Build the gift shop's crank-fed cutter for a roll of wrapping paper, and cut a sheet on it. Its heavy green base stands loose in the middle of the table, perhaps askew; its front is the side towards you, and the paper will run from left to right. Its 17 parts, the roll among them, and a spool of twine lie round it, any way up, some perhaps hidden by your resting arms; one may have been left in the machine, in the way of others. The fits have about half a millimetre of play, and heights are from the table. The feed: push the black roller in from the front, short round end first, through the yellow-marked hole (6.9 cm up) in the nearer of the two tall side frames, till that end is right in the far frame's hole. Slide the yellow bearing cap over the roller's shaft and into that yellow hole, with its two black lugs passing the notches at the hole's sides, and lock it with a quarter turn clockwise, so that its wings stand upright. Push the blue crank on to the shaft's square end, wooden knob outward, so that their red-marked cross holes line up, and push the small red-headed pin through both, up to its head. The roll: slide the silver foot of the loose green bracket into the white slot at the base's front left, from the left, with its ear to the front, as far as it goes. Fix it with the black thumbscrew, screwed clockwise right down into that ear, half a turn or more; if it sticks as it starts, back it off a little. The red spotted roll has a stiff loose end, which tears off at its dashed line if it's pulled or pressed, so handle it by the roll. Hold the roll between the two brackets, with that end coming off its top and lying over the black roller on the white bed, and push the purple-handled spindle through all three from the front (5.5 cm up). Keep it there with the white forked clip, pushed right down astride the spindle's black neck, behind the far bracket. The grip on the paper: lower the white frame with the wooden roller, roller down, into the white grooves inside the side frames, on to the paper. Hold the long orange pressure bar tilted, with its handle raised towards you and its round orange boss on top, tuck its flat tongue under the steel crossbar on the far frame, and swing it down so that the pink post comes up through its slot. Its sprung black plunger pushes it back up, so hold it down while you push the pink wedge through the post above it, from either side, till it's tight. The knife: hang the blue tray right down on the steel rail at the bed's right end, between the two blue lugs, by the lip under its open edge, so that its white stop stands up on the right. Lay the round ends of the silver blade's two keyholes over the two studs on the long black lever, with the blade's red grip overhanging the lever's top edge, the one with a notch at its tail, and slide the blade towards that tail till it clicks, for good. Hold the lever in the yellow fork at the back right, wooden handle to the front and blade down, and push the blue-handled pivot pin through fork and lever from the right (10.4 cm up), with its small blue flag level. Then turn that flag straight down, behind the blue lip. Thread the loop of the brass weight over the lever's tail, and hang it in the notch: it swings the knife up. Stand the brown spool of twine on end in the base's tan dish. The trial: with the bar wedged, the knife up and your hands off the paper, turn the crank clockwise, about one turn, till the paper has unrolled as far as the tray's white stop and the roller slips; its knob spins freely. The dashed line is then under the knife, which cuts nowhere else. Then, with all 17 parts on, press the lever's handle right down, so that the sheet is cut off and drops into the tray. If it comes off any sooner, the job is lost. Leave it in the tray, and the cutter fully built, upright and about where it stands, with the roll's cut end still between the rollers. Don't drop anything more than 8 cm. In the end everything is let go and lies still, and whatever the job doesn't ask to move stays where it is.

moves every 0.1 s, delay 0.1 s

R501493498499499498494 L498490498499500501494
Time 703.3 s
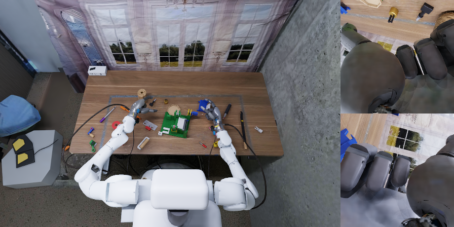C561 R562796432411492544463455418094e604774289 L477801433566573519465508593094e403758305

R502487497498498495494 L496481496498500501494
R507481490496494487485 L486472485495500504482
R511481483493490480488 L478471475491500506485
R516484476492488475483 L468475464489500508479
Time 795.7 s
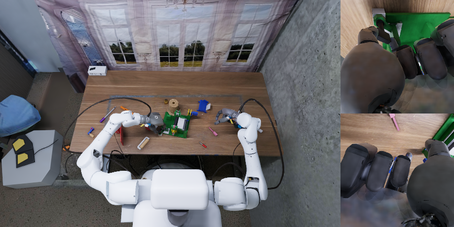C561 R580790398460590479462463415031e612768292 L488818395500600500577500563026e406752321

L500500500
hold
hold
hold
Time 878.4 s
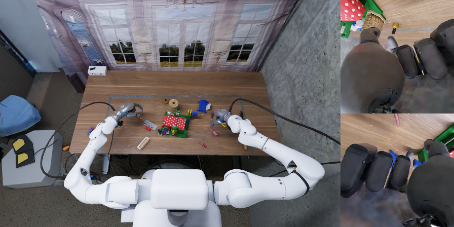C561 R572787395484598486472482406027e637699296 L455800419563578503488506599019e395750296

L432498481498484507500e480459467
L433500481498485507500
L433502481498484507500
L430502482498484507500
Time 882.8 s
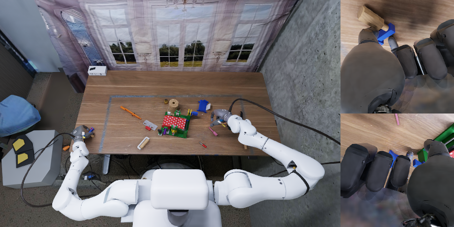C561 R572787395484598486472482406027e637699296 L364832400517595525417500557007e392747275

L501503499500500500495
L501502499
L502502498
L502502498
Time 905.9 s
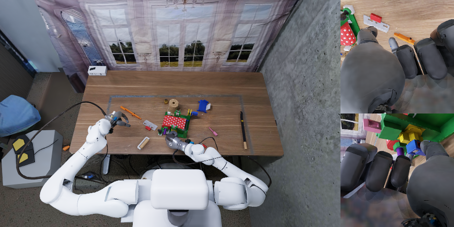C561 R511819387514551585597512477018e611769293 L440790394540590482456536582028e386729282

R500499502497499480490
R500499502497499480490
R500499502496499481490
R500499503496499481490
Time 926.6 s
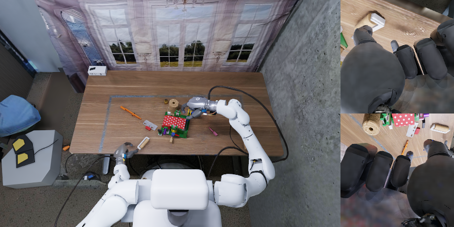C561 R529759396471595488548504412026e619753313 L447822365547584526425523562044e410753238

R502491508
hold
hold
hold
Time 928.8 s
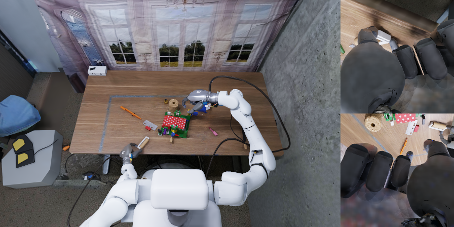C561 R530754400472595485550501413026e618747321 L453832368545584528422522559027e415762243

hold
hold
hold
R486497500 L500493500
R472493500 L500485500
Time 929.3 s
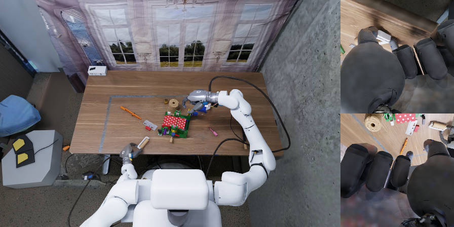C561 R529754400472595485549500413026e618747322 L453831368545585528422522559027e414761244

R465497497 L504465502502503504490
R468503496e496497508 L507450504505506509490
R481504497e502494503 L518443509510512517490
R493502499 L528448509513516523490
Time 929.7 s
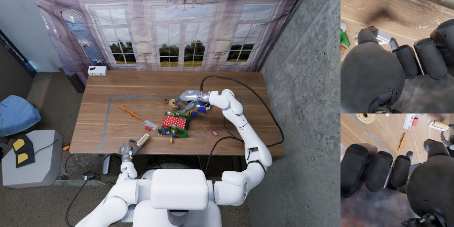C561 R519754400472595485550501413026e615747325 L454818370538587531424511564027e410759247

L535454511514518525490
L538459511513518524490
L538462511512518524490
Re506494498 L539465511512519525490
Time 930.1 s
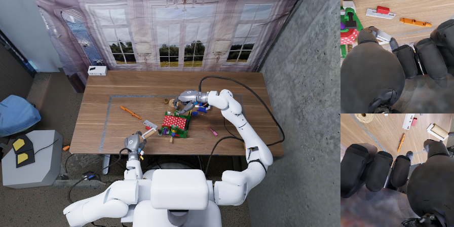C561 R518755399472595485550501414026e616746326 L464798375514589544443471577027e400757266

Re506493498 L539468511512519526490e499504540
L539468512513519529490e503505523
L539469513514520532490
L538467516516520533490
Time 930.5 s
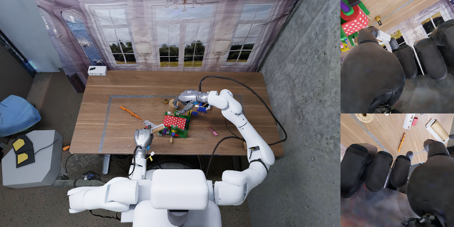C561 R518755400472595485550501413026e617744326 L478784380498582558476444579027e398757281

L533470517515518531490
L529471517514516528490
L528468518515516526490
L528468518515517526490
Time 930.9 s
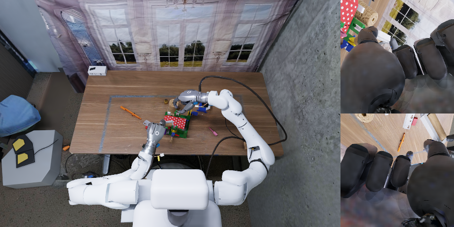C561 R518755400472595485550501413026e617744326 L493773385484564576523428565027e396754290

Re504496498 L526469516514516525490
Re505495498 L524470515514515523490e494483519
L519475511512511517490e496489513
L512481509509508513490
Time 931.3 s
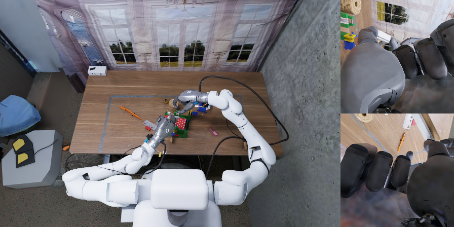C561 R518754400472595485550501413026e618743326 L503763391485543589559431543027e394747298

L506490505504504507490
L501494503
L500497500
hold
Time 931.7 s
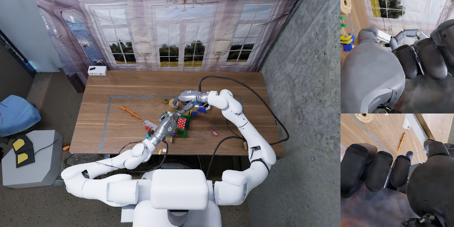C561 R518755400472595485550501413026e618742326 L506760392486537592567435536027e393745301

hold
hold
hold
hold
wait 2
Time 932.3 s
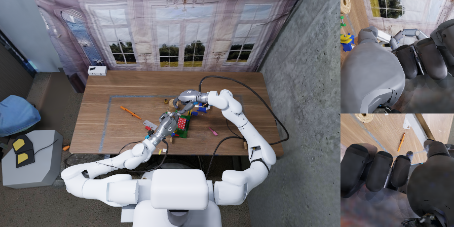C561 R518755400472595485550501413026e618743326 L506759392486537592566435536027e393745301

hold
R499505499
R498510498
R497517497500500501500
R496519496
R497516496
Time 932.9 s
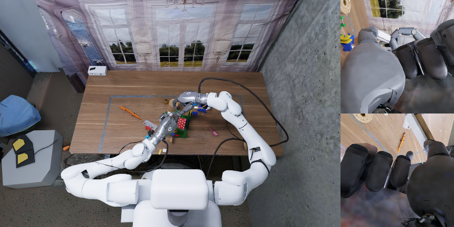C561 R517758400471595486550502413026e618744324 L506759392486537592566435536027e393745301

R497513496
R497511497
R497511497
R498510498
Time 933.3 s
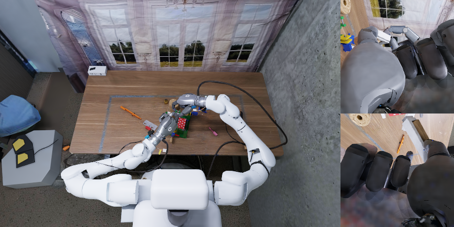C561 R516762399471594485549502413026e618746323 L506759392486537592566435536027e393745301

R498507498
R498507498
R497508498
R497508498
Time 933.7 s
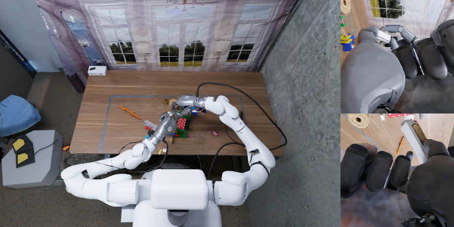C561 R515765398471595485549502413026e618746322 L506759392486537592566435536027e393745301

R498505498500499500473
R499502499500499500473
R500502500500499500490
R500502499500499500490
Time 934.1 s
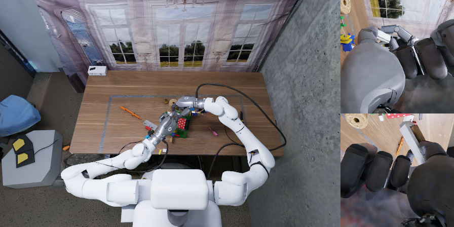C561 R514766398471594485550502414013e618747322 L506759392486537592566435536027e393745301

R500501499500500500490
hold
hold
hold
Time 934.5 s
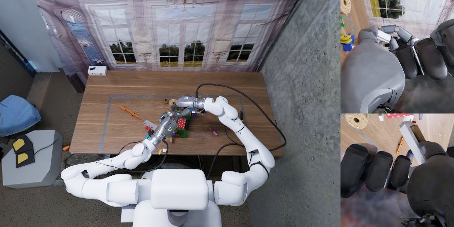C561 R514766398471594485550502414013e618747322 L506759392486537592567435536027e393745301

hold
L500500500500500500515
L500500500500500500515
L500500500500500500514
hold
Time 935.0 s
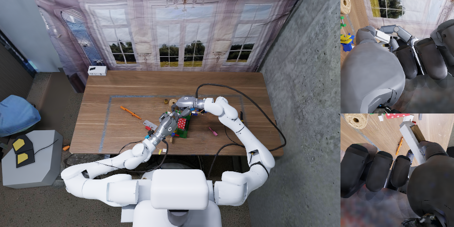C561 R514767398471594485550502414013e618747322 L506759392486537592567435536036e393745301

hold
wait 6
L501498493
L502495487
L504491472
